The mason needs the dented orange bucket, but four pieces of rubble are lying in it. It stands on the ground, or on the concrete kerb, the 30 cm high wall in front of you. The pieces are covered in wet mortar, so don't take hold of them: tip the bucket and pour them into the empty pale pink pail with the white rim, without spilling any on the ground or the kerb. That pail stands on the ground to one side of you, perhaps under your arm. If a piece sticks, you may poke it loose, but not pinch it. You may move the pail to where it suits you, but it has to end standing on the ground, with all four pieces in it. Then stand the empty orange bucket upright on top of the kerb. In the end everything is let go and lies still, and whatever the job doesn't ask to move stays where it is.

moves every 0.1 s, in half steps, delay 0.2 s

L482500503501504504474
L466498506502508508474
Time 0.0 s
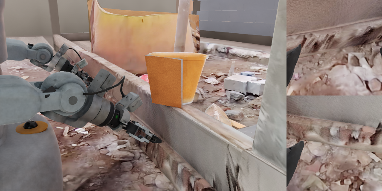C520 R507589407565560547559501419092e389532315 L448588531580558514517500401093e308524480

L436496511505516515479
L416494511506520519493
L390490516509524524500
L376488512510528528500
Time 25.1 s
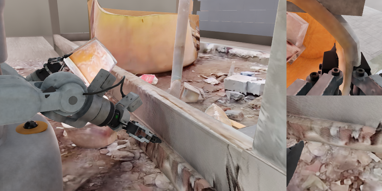C520 R507589407565560547559501419092e389532315 L417549537584447513451416475010e310525481

L496480495502502493492
L494480495500502494492
L494482495500500492492
L494482495500500494492
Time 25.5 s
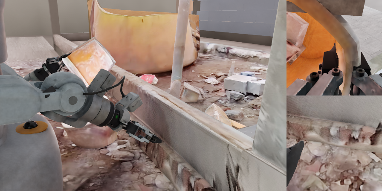C520 R507589407565560547559501419092e389532315 L417548537584447512451417475010e310525480

L495482497500500494492
L495482497500502494492
L495482497500502494492
L494482495500500494492
L496482495500500494492
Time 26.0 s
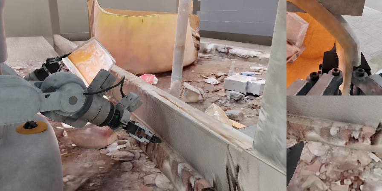C520 R507589407565560547559501419092e389532315 L417548537584447513451417475010e310525480

L496482495500502494492
L494484495500502494492
L494484495500502494492
L496484495500500494492
L496482495500500494492
L496482495500502494492
L496482495500502494492
L496482495500502494492
L496482495500502494492
L496482495500502494492
L487468491501490489492
L478454488502480485492
L463440480503470476492
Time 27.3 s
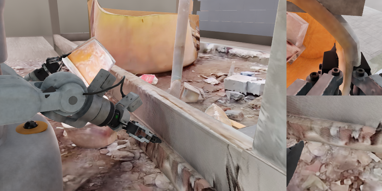C520 R507589407565560547559501419092e389532315 L417547537583446514451417473010e310526476

L458434471506466471492e510526399
L459440466507468469492e523532401
L465446467510472470492
L457446467509484481492
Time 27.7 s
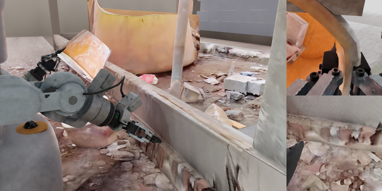C520 R507589407565560547559501419092e389532315 L410539533569434531447426459010e309528462

L444440465505496490492
L505480496503502495492
L581522532502502493492
L553514516503504495492
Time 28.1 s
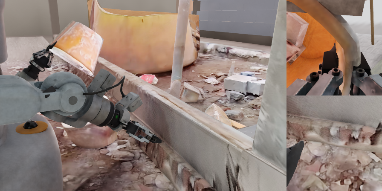C520 R507589407565560547559501419092e389532315 L404534530562429534447430452010e311530454

L471486481
L451480475
L481480485
L499480490502502493492
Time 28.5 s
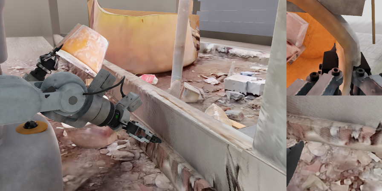C520 R507589407565560547559501419092e389532315 L408537532563430533447430453010e314532457

L497484490
L498490492
L498490494
L498490494
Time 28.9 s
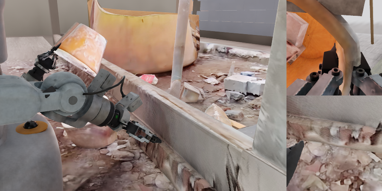C520 R507589407565560547559501419092e389532315 L408536531562429533446431452010e313532456

L498490494
L498490494
L498490494
L497492497
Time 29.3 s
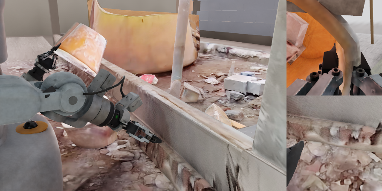C520 R507589407565560547559501419092e389532315 L408535531562428533445431452010e313532456

L498496499
hold
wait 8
L555526523491500519492
L611554550480500539492
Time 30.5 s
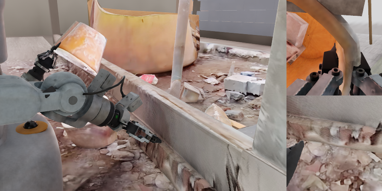C520 R507589407565560547559501419092e389532315 L408535531561428532445432453010e313532456

L488480493493500512492
L325380417514500471492
L500500500500500500492
L500500500500500500492
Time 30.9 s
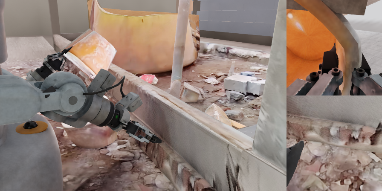C520 R507589407565560547559501419092e389532315 L410532531565432533447428456010e312531457

L525498494501506496492
L472490492
L511528507495498510492
L510522505494498508492
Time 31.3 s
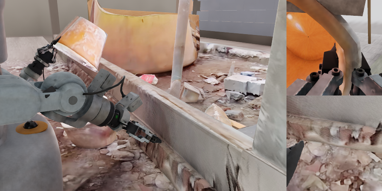C520 R507589407565560547559501419092e389532315 L409529530563428531444431454010e310529456

L508522506496500507492
L508522506496500507492
L509522508496500507492
L511522507496498507492
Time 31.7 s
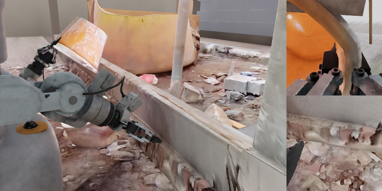C520 R507589407565560547559501419092e389532315 L409529530563429531444431455010e309529456

L511522507496498507492
L519516513494502514492
L527508519491504519492
L538496528488510529492
L548492534486514536492
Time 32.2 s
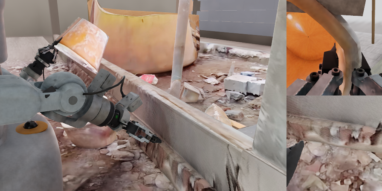C520 R507589407565560547559501419092e389532315 L411528531567432532447427457010e307526457

L560488534487520539492
L568492532486522544492
L572500524488524545492
L572508516491526547492
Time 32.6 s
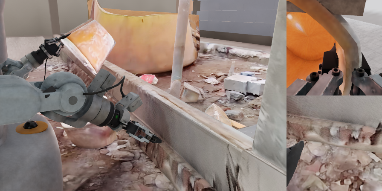C520 R507589407565560547559501419092e389532315 L422524538585454527462412471010e299516466

L573520507493528546492
L572526504495528545492
L570534496497528545492
L569538492501528544492
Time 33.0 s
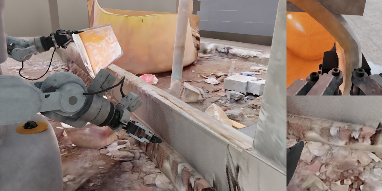C520 R507589407565560547559501419092e389532315 L436524539598482510483403482010e295505484

L566542484503530545492e529418627
L565542481504530543492e545404637
L561548473509530543492
L556556471511532543492
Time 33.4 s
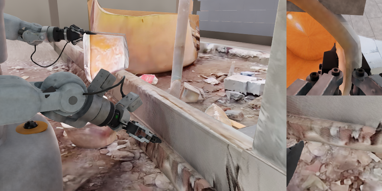C520 R507589407565560547559501419092e389532315 L451527534599507487505402483010e301491507

L552548472512532540492e591398610
L550542472513530538492e609378607
L541544469517532537492
L535546469520532538492
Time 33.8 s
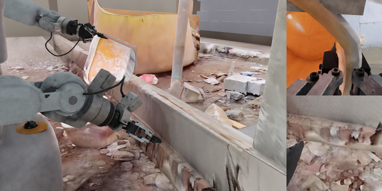C520 R507589407565560547559501419092e389532315 L463532524588531464523406473010e319471529

L532538476523532535492
L530532476524532530492
L523528480526532530492
L522520483527534527492
